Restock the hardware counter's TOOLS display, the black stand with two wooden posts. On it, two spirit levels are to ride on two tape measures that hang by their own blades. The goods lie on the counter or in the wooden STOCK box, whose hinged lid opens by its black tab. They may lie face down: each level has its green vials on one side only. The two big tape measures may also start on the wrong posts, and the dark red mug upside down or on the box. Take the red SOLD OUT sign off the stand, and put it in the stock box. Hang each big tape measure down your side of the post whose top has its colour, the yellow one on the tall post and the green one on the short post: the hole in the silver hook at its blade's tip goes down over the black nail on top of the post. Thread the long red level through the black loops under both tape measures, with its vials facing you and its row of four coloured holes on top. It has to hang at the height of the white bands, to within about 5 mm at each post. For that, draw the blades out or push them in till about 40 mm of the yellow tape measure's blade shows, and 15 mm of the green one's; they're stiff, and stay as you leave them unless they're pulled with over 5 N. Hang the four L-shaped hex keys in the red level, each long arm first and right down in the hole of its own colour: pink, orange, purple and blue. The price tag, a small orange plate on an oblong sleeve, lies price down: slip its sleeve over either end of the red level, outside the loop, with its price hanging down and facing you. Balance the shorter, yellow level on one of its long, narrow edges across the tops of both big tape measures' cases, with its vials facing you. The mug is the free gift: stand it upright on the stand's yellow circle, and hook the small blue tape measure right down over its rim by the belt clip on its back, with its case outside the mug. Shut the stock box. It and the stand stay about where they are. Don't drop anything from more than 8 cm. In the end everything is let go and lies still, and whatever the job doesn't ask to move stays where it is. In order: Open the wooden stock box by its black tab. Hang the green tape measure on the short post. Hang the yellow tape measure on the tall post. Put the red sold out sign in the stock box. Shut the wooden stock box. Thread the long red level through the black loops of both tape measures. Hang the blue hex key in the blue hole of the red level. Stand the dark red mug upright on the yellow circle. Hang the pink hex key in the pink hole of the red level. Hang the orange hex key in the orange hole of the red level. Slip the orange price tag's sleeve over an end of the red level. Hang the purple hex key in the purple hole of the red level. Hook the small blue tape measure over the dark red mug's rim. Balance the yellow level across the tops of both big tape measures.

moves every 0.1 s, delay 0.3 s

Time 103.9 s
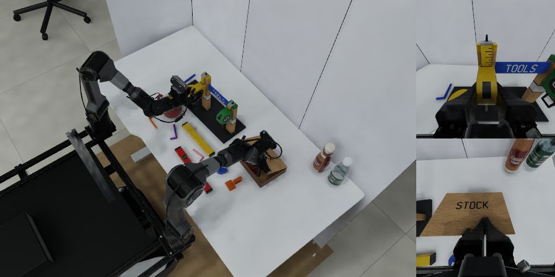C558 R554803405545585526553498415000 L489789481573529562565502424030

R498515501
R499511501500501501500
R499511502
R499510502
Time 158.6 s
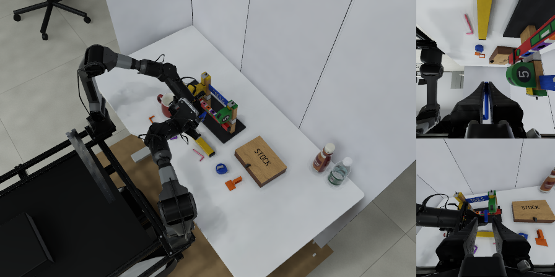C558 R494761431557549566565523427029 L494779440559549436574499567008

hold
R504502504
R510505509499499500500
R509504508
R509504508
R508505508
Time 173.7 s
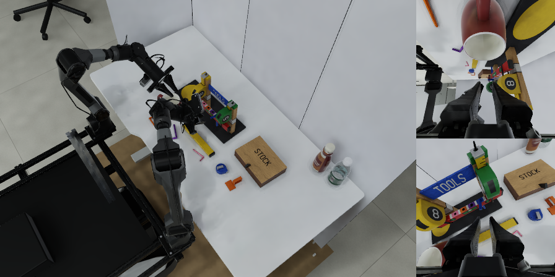C558 R495791445559575528520521404018 L465787479562567459561490578023

R482503497508507523500 L494525528517499516500
R485505495507508523500 L496518519512499511500
R487507495506509522500 L499512511507499506500
R490509494505510521500 L501507505503499502500
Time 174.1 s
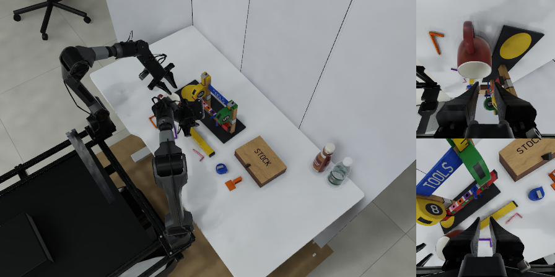C558 R488793441539587529504530405018 L462794489548584475564486576030

R492510493504511520500 L502505503
R497512492502512520500 L502505502
R500514492501514519500 L501505502
R503516491500515518500 L501505501
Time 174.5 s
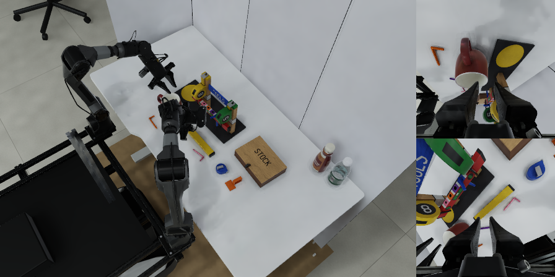C558 R484796438524593529488532406018 L462796490547586478564485576030

R506518491499515517500 L500504500
R510520490497516516500 L500503500
R513522489496516515500 L499502500
R513523490496515514500 L499502499
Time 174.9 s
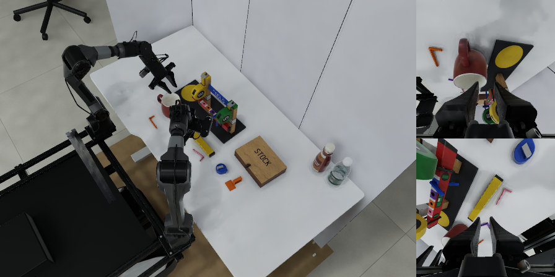C558 R484802432507597522464523410018 L462796491546586479563484576030

R512523491495514512500
R511521493496512510500
R508515498497508506500
R507513498498507505500
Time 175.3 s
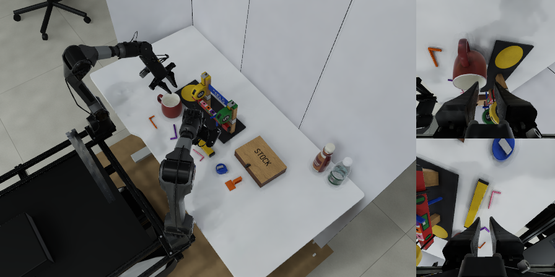C558 R487808427496599516447512416018 L462797490546586479563485576030

R506512498498506505500
R507512498498506505500
R506512498498506505500
R506512498498506504500
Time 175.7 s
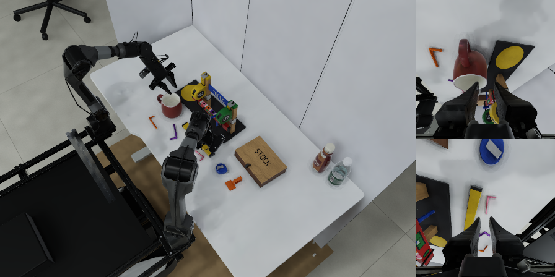C558 R488811425492599514442507419018 L462797490546586479563485576030

R506512498498506504500
R506511499498505504500
R505509500499504503500
R504507501499503502500
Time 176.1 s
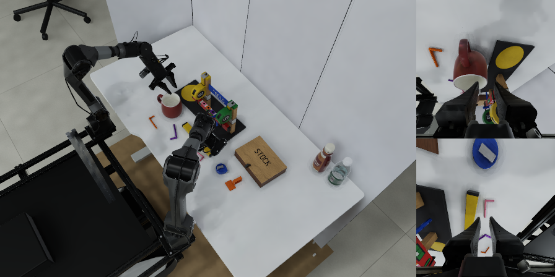C558 R489813424489599512437503422018 L462797490546586479563485576030

R503506502
R502505502
R502505502
R502504502
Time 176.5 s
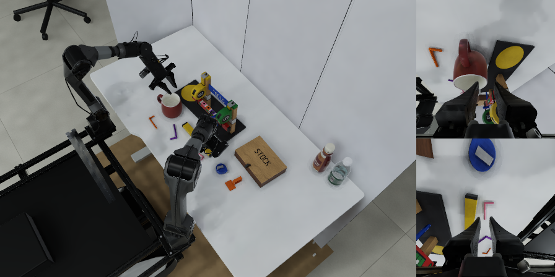C558 R490814423487598512435501424018 L462797490546586479563485576030

R502503502
R502502502
R502500502
R501500502
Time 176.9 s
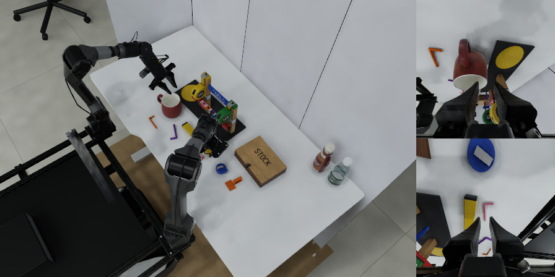C558 R490815423486598511435499424018 L462797490546586479563485576030

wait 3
R500508501 L504507499499499500500
R499517500 L508515498
R498522499 L510519497
R497523498 L510518497
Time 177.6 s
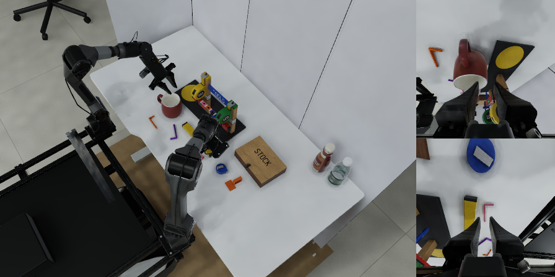C558 R490816424486598512434500425018 L463798490546586479563485576030

R496520499 L510515497
R496518500 L510513496
R496512500 L507509497
R497507499 L504505499
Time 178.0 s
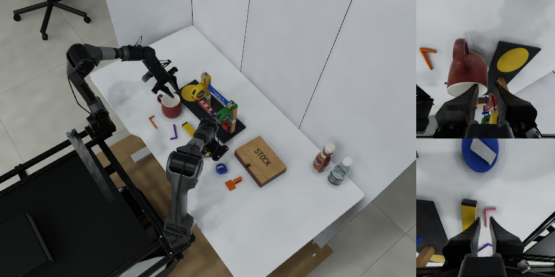C558 R490822424486598512433500426018 L465804489545587479562486577030

R496503498 L502502500
R496502497
R496502497
R497502497 L501501500500500500470
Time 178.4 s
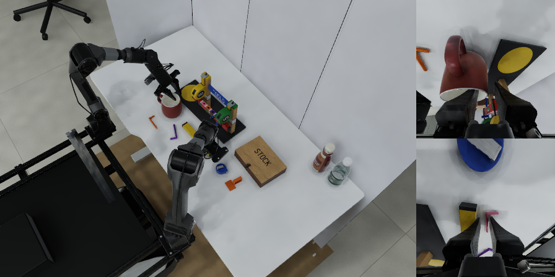C558 R491825424486598512433500426018 L466806489546586479562486577030

R497502498 L501500500500500500470
R498501499 L500500500500499500485
L499500500500500500494
L500500500500500500494
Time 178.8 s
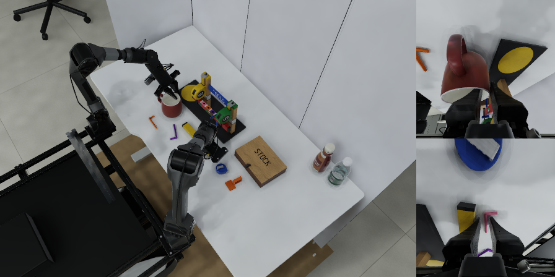C558 R490825424486598511434499425018 L467806489546586479562485577007

L500500500500500500494
R500500499499500500482 L500496500
R500500500499500500482 L499493500
R500500499499500500495 L500490500
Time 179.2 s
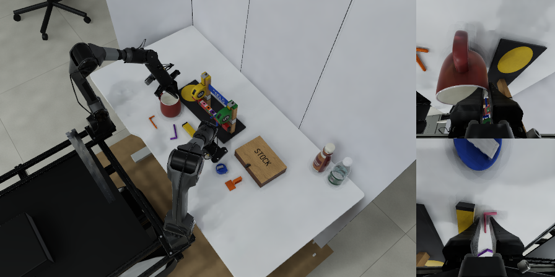C558 R490825424486598511434499425018 L467806489546586479562485577007

L500487500
L500485500
L501482500
L503481500
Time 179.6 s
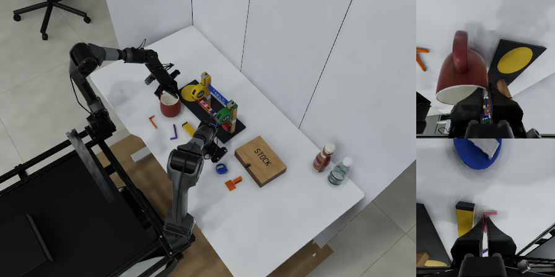C558 R490825424486598511434499425004 L466806489545587479563486577007

L503482500
L503484500
L502485500
L503486500
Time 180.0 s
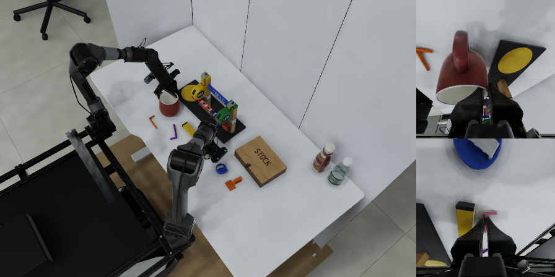C558 R490825424486598511434499425004 L466805489544587479563487577007

L503486500
L502489500
L501493500
L500497500
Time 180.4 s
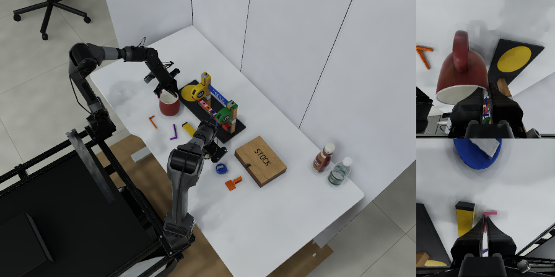C558 R489825424486598511434499425004 L466803489545587479563486577007

hold
hold
R500488500 L502492506
R500476500 L504483511500499500494
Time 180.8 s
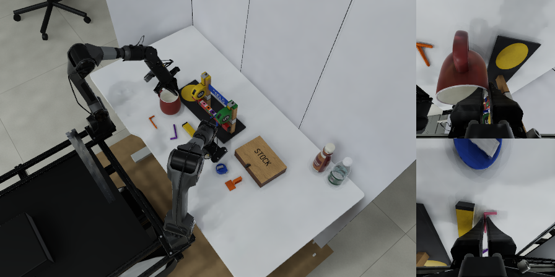C558 R489825424486598511434499425004 L467801489546586479563485577007

R492474494 L508483524500498500494
R484475488 L510488535
R484482488 L508497532500498501494
R478490487503498500497 L511500532500498501494
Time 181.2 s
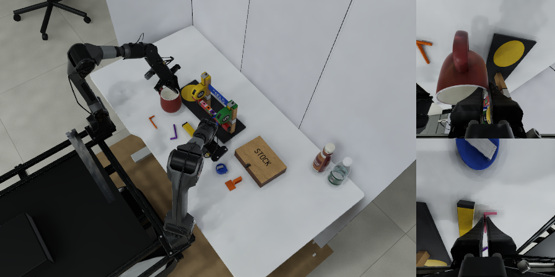C558 R488820423486598510434498425004 L469795493547586480562484577007

R473496488505495500497 L515500533
R478497492505496500497 L513501525
R485497508510492499497 L519502523
R490496520515488498497 L526503521500500501494
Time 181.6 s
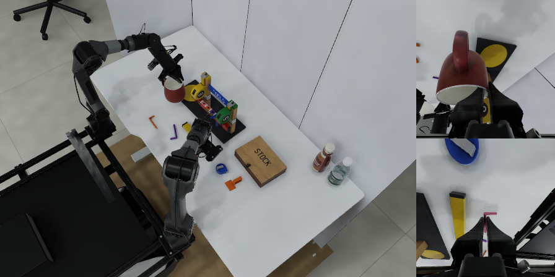C558 R482817419486598510437498423004 L473793503548586481559485579007

R491495527518484497497 L535504521
R491494529519483496497 L539505519
R493494521514488497497 L528506511
R494494521514488496497 L514506502
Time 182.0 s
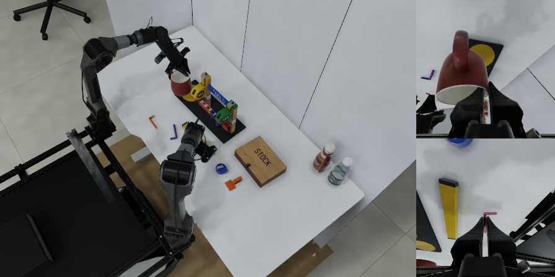C558 R478818422486597518446508416004 L481792511548586482559484579007

R494494523515486494497 L504505498
R493492526518484492497 L501504498
R493492528519484491497 L502504499
R494491527518484491497 L502504499
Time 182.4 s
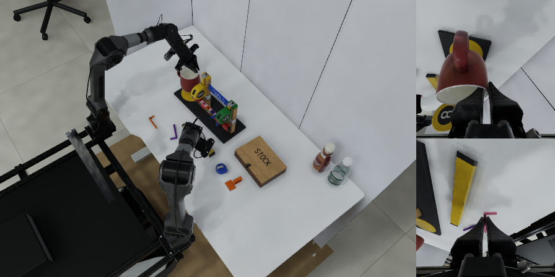C558 R476817430486594531460523411004 L488793514548586482558484580007

R495490527518484490497 L502503499
R496490527518485488497 L501502499
R496489526518485487497
R497488525518486486497
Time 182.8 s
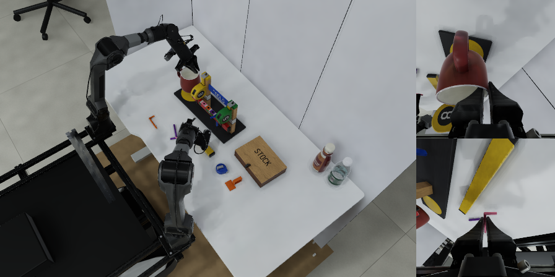C558 R475814440488588547483545412004 L488794514547586482559485579007

R498487525518487486497
R499486524517488484497
R500485523517488483497
R502485521517489482497
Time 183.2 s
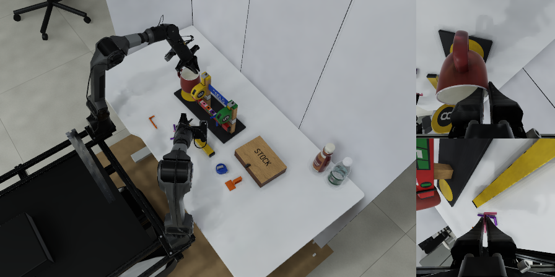C558 R474812448491580560505560420004 L488794514547586481559485579007

R503484520517490481497
R504483519516491480497
R504482518515492479497
R505481516515493477497
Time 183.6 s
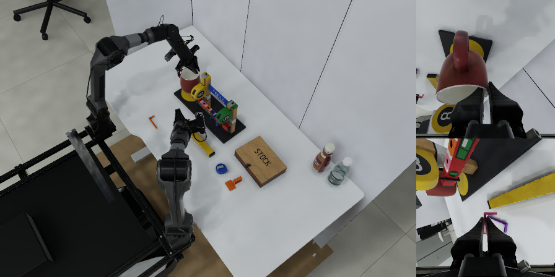C558 R474808455495571570524569431004 L488794514547586481559485579007

R506481515514494476497
R509481512513496476497
R511481511512497476497
R511481509512498475497
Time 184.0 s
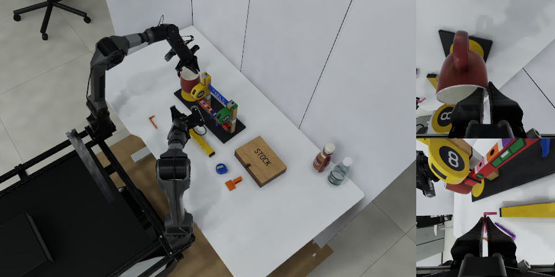C558 R475803461501560580546571446004 L488794514547586481559485579007

R512481508511499474497
R512481506510500474497
R513480504509500474497
R514480502508501474497
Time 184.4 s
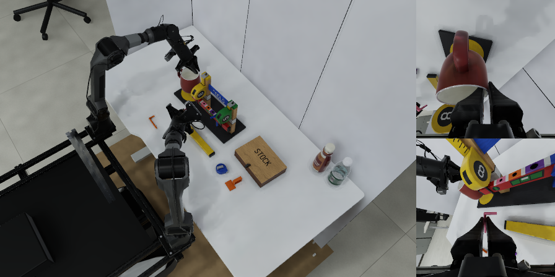C558 R477797465511549586566562457004 L488794514547586481559485579007

R514481501507502474497
R514481500507504473497
R515481498506505473497
R515481496505506473497
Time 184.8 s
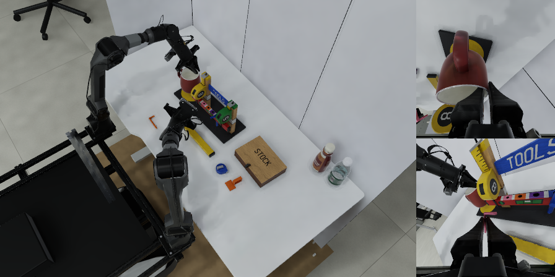C558 R480791467522536590582542463004 L488794514547586481559485579007

R515481494504506473497
R516482493503507474497
R517482492502508474497
R525485501501507480497
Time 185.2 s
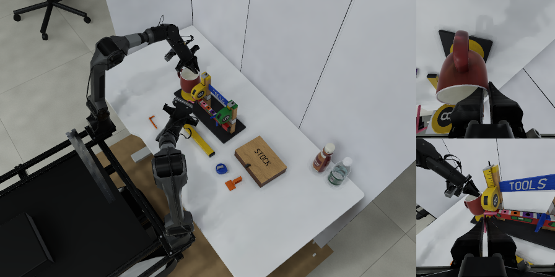C558 R483785467532526591590522462004 L488794514547586481559485579007

R530488508501505486497
R532490512502504491497
R524490510502503494497
R518494510502501496497
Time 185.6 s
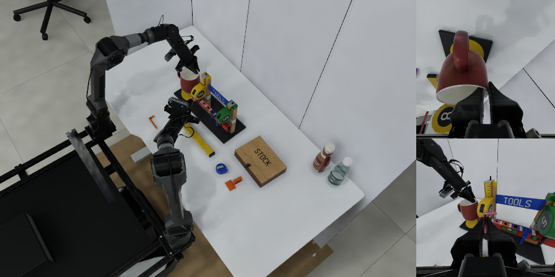C558 R488782467541519589590503458004 L488794514547586481559485579007

R514497510
R514498510
R512497508
R509495505
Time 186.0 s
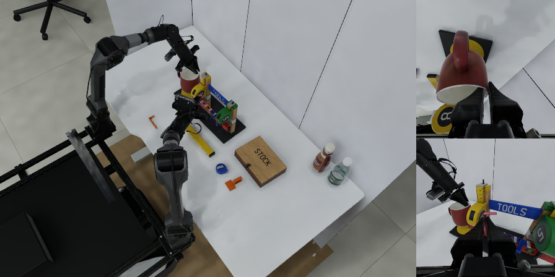C558 R494782471543516589590498457004 L488794514547586481559485579007

R507496504
R507497504
R507499504
R508499505502502499497
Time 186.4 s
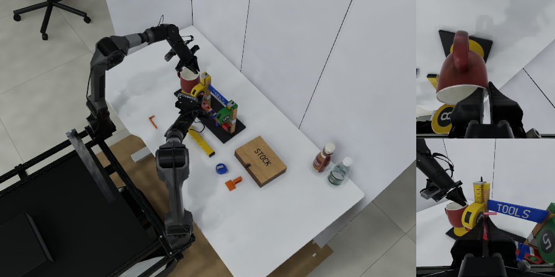C558 R496783473543517589590498457004 L488794514547586481559485579007

R507497504503502499497
R507493502503502499497
R506492500503502499497
R506492499503502499497
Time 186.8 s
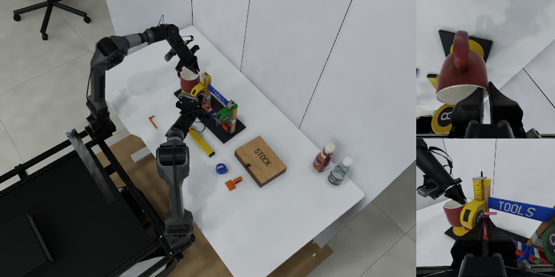C558 R497786474543518589590498457004 L488794514547586481559485579007

R506492499503502499497
R506492499503502498497
R505492499503502498497
R504493500
R502496500
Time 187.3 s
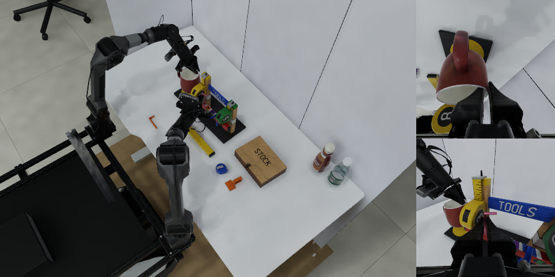C558 R497786475543517589590499457004 L488794514547586481559485579007

R501497500
hold
hold
hold
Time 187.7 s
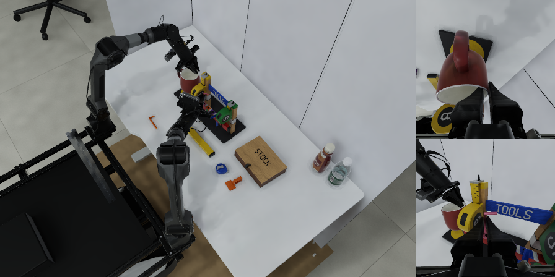C558 R498784474544515588589499455004 L488794514547586481559485579007

R500502498 L502508499502500501494
R500504497 L503517497504500502494
R500504497 L504521497505499502494
R500506497 L505522499505499502494
R499506497 L505517502504498501494
R499506498 L504513504503498500494
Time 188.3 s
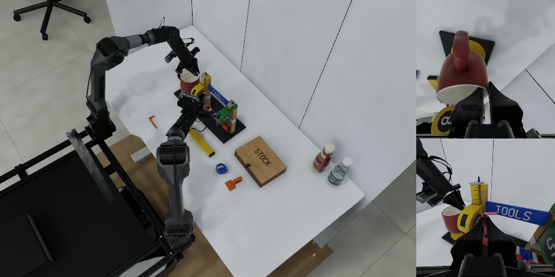C558 R498783474545513589589499455004 L488798512545588483560485578007

R499506498 L503507505
R499506498 L502503504
R499505498 L502501504
R499503499 L502501504
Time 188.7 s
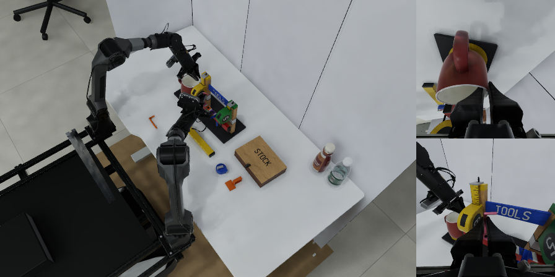C558 R498784474545513589589498455004 L489803511544589485560483578007

R499502500 L501501503501499499514
L501500503501499499513
L501501503501499499508
hold
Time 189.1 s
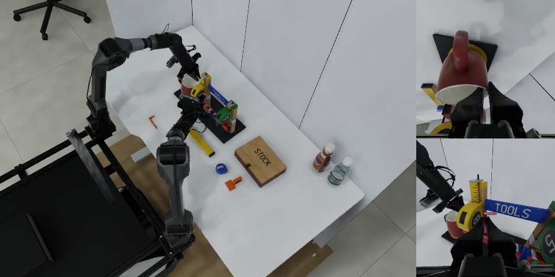C558 R498785474545514588589498455004 L489803512544589486560483578015

hold
hold
L493490502
L487479503
